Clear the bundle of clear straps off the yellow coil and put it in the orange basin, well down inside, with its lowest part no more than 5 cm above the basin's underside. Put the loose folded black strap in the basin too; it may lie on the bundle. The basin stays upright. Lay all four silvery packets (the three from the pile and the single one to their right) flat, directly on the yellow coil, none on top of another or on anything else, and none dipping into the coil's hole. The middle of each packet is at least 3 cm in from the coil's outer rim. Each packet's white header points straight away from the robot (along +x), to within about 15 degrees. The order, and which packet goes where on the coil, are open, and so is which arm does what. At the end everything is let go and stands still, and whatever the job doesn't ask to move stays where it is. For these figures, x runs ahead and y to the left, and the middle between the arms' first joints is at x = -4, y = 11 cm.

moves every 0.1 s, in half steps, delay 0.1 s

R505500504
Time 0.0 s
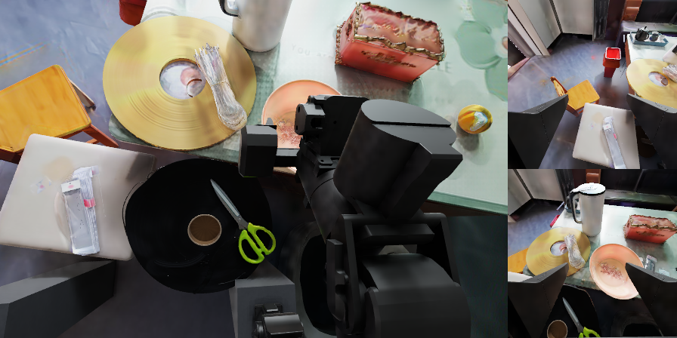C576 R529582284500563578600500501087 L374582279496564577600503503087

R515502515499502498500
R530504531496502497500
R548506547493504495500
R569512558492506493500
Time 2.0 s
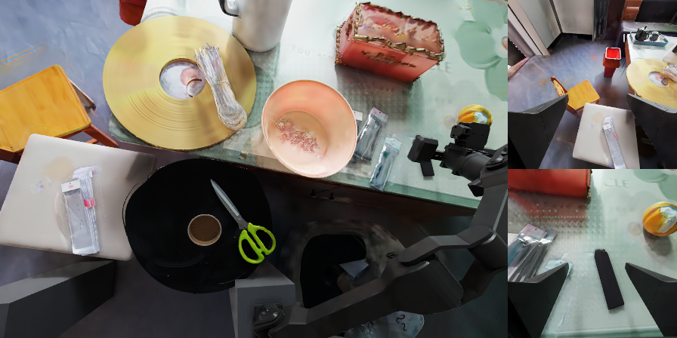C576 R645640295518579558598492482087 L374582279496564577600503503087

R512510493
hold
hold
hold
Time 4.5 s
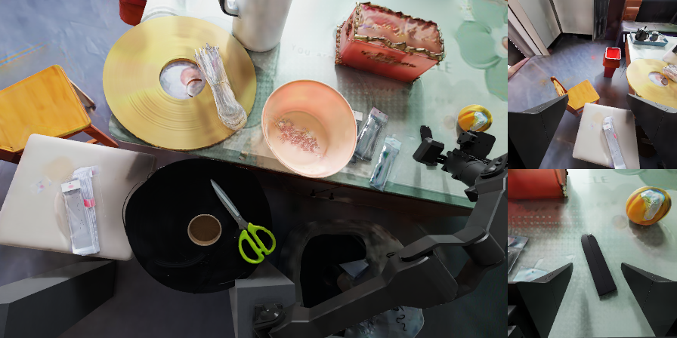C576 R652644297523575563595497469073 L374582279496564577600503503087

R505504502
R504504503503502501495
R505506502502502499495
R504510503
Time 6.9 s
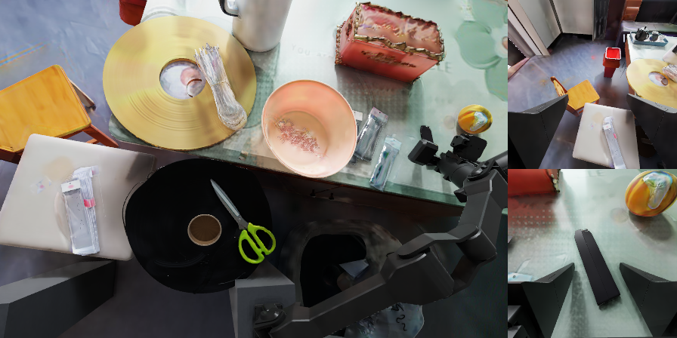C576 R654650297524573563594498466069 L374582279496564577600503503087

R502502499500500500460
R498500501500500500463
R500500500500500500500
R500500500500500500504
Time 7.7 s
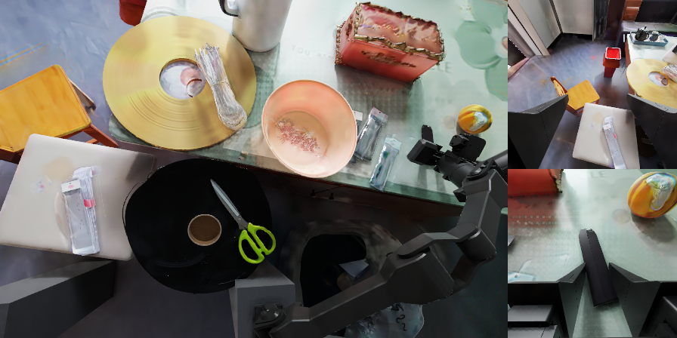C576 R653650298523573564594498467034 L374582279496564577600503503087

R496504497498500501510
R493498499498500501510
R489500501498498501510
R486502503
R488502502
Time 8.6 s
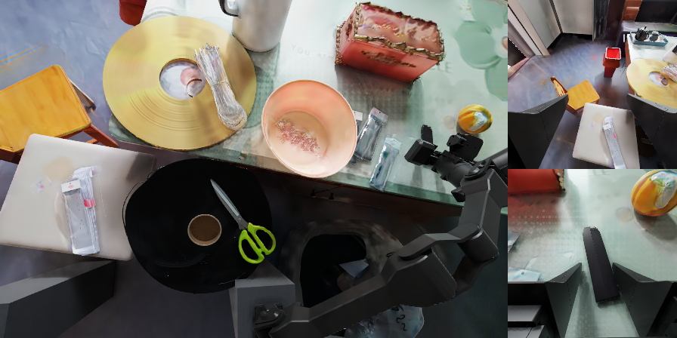C576 R651650298523574563595497468046 L374582279496564577600503503087

R492504502
R492502502500498500490
R494502501500498500490
R494504501500500500489
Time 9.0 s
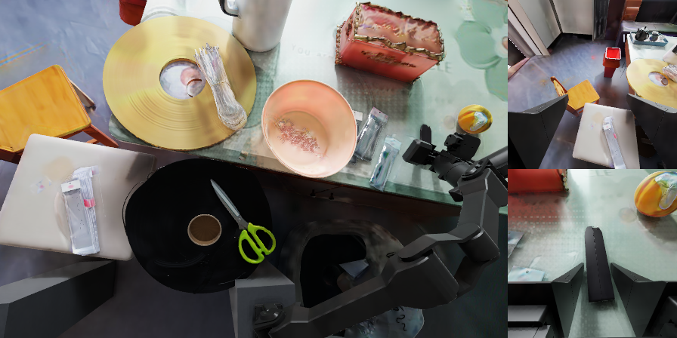C576 R649650298522574564595498469033 L374582279496564577600503503087

hold
hold
hold
hold
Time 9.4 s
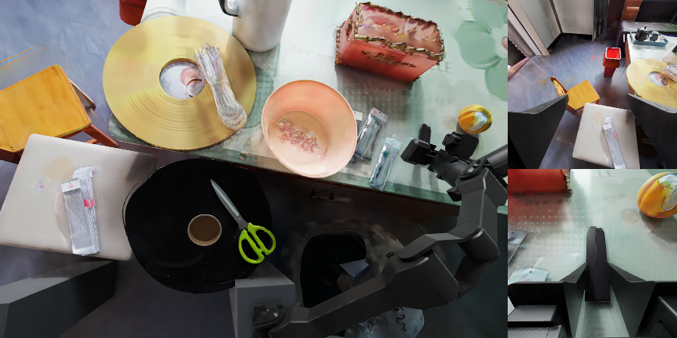C576 R649650299523573564595498469030 L374582279496564577600503503087

hold
R502500499498500501494
R502500499498500501494
R500500500500500500494
R500500500500500500495
hold
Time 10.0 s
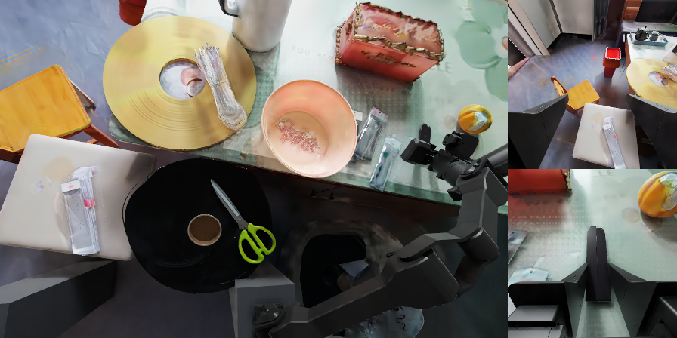C576 R648650299522574564595498469028 L374582279496564577600503503087

hold
R502500499500500500490
hold
R502500499500500500504
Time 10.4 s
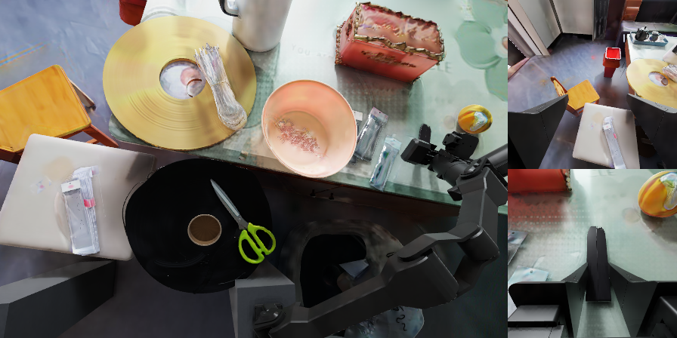C576 R648650299522574564595498469026 L374582279496564577600503503087

hold
hold
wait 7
R491474500499500498490
R482450500
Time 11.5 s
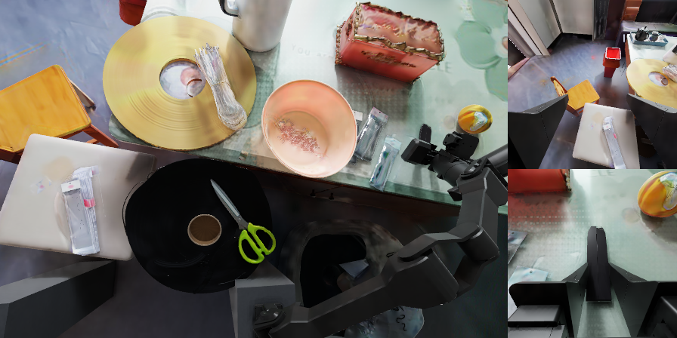C576 R648649298523575562595497468026 L374582279496564577600503503087

R448432505496500502490
R423422509495500503490
R408424510493502504490
R408430506493504504490
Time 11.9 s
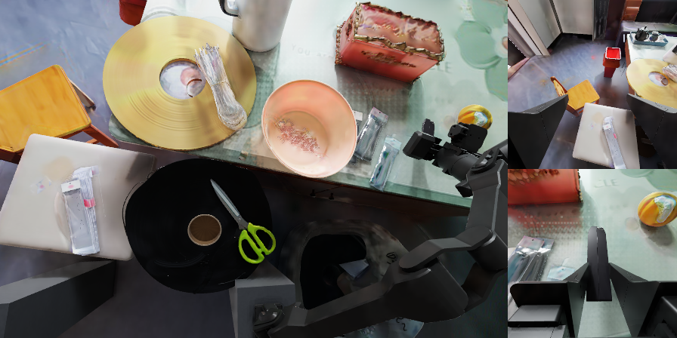C576 R634634299522578559595497468026 L374582279496564577600503503087

R410428505493502504490
R410430505494502506490
R410428505495502503490
R408430506495502503490
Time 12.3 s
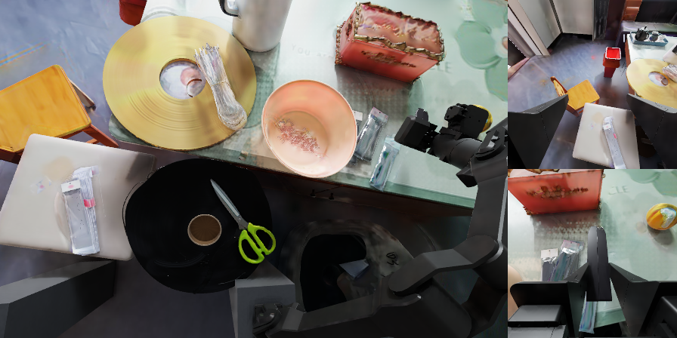C576 R617620300522581554594498466025 L374582279496564577600503503087

R408430506493502504490
R406428507494502506490
R408428506494502506490
R410428505495502503490
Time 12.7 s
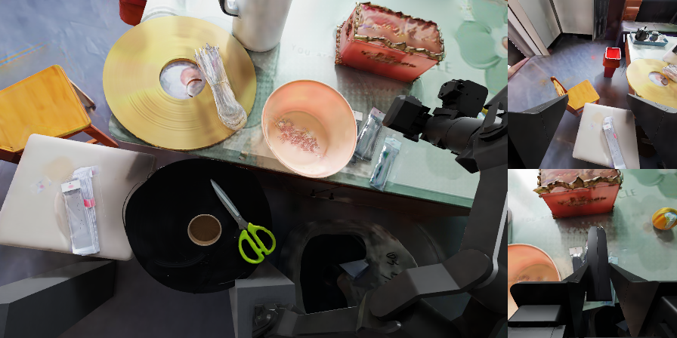C576 R601608301520584550593498465025 L374582279496564577600503503087

R422438503495502503490
R436448502
R464470501
R487486500
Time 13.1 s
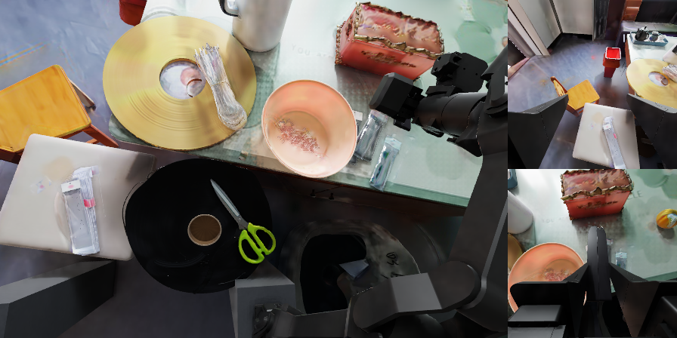C576 R589599302520586547593498463025 L374582279496564577600503503087

R498494501
R498494501
R496494502
R496496502
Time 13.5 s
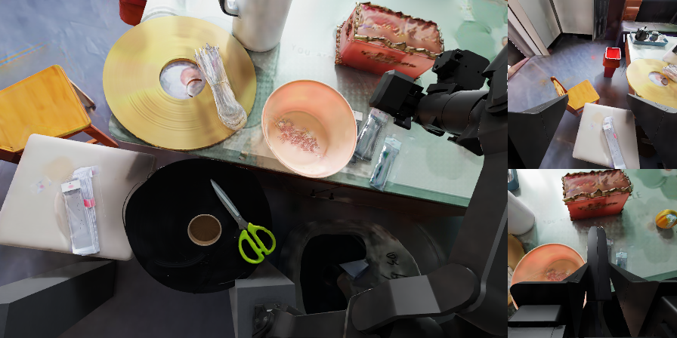C576 R589598301520586547593498463025 L374582279496564577600503503087

R496496502
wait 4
R491508505498500501490
R469530514497502504490
R437558522494502506490
R409582525494502506490
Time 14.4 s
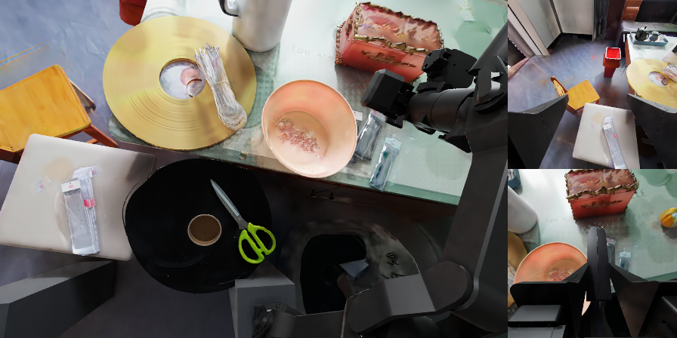C576 R583604304519587545593499463025 L374582279496564577600503503087

R395594520493502504490
R391598508493502504490
R398590495495502503490
R418572487496502502490
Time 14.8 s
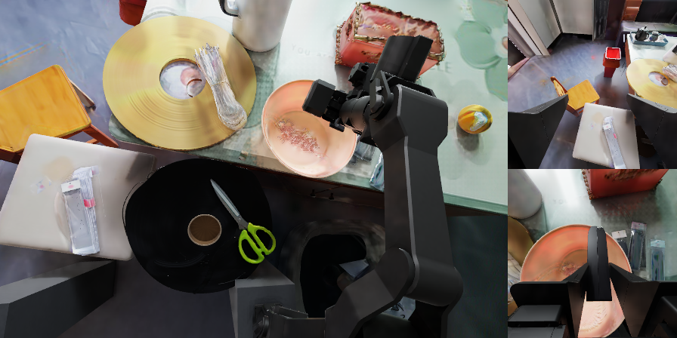C576 R559624305517590541593499462025 L374582279496564577600503503087

R451544490
R481516494
R496504497
hold
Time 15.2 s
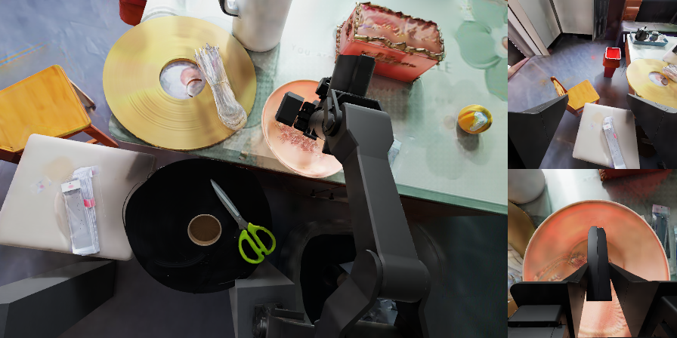C576 R555627304518590541592499462025 L374582279496564577600503503087

hold
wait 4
R501512502
R501522502
R499530503
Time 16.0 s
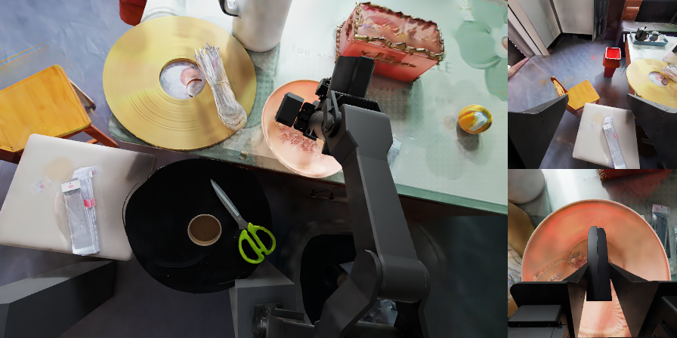C576 R555629304518590541592499461025 L374582279496564577600503503087

R499530503
R501530502
R501530502
R502530504
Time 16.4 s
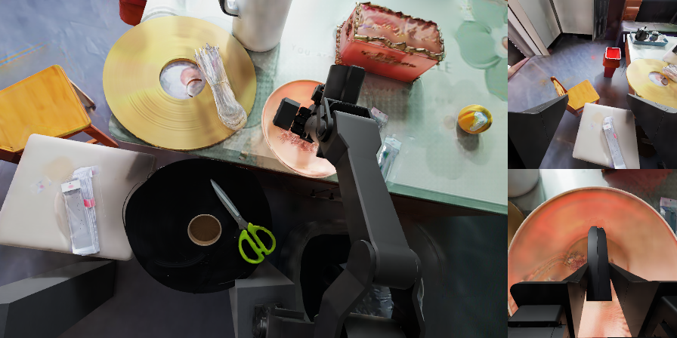C576 R555635304518590541592499461025 L374582279496564577600503503087

R501528502
R500530500
R501530502
R501524502
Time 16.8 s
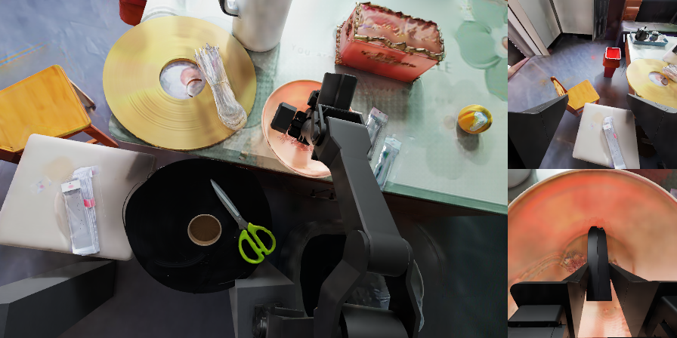C576 R555641305518590541592499461025 L374582279496564577600503503087

R500516500
R498508501498500501520
R500502500498500501520
R500498500500500500514
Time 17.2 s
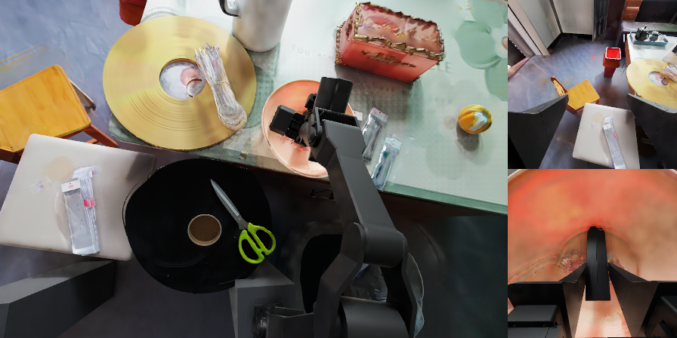C576 R555643305518590540592499461048 L374582279496564577600503503087

hold
R498476501
R494452501500498500500
R476430510502490499514
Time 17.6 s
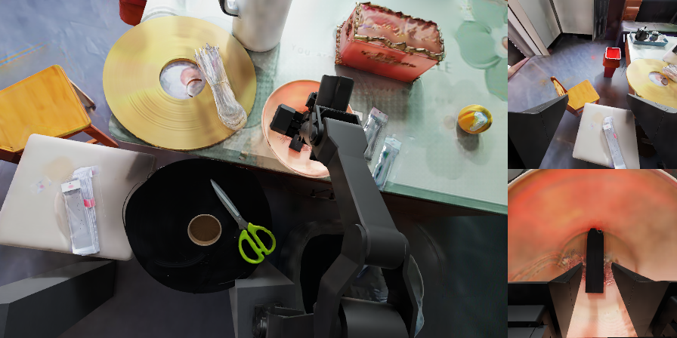C576 R554637305517590540593499462048 L374582279496564577600503503087

R460420514502484499514
R444422523502476499523
R437430527500474500516
R444444523500476500518
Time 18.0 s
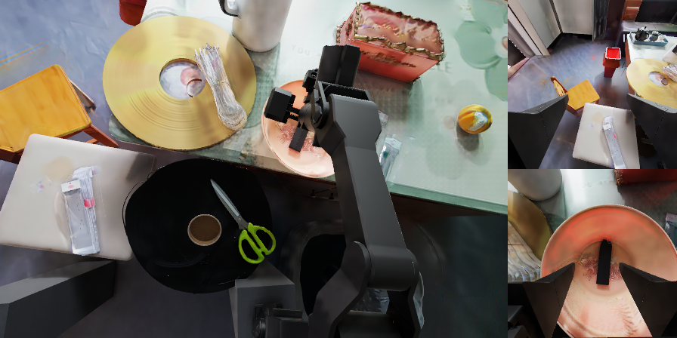C576 R543622310511589543597499478079 L374582279496564577600503503087

R455456517500480500508
R478478509502490499505
R491494505
hold
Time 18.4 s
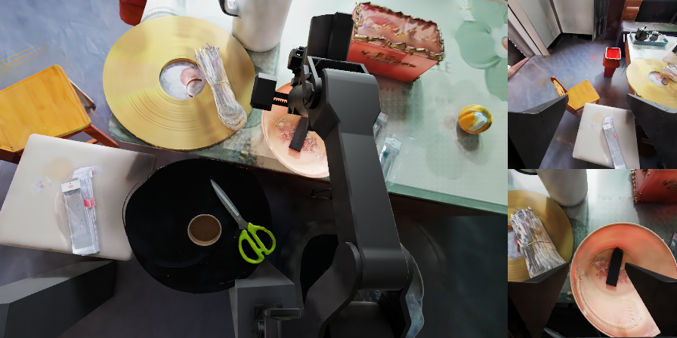C576 R539618312508589544599499484085 L374582279496564577600503503087

hold
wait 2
R478504514500492500500
R423514552500468500500
R357530585502444499500
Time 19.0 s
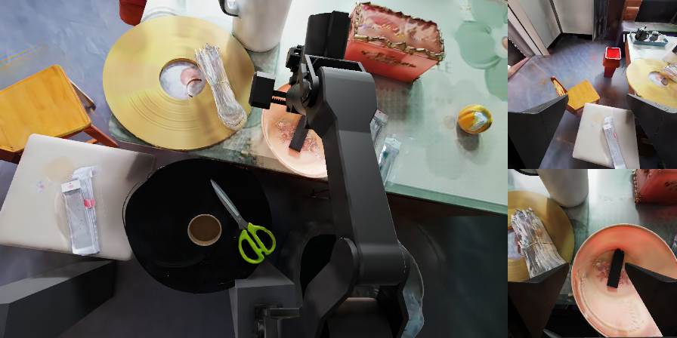C576 R534619316505589545600499491085 L374582279496564577600503503087

R314542589504430498500
R315546569504434498500
R369536540503454501500
R444516514501482502500
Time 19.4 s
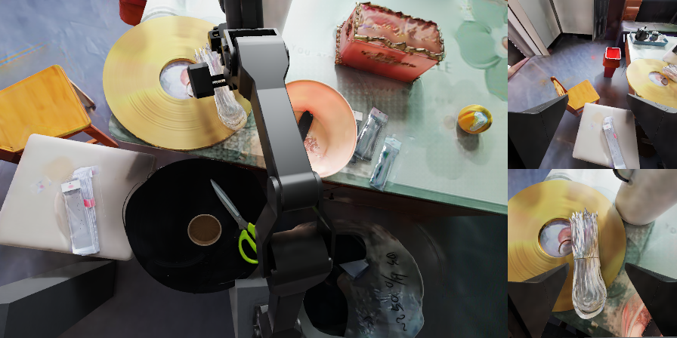C576 R500628330485588544594498535085 L374582279496564577600503503087

R493504504
hold
hold
hold
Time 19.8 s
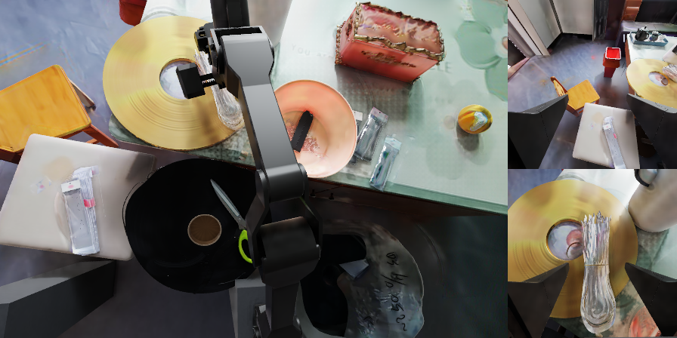C576 R499629330485588544594499535085 L374582279496564577600503503087

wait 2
R501510502
R502524504
R501520502
R501522502
R502526504
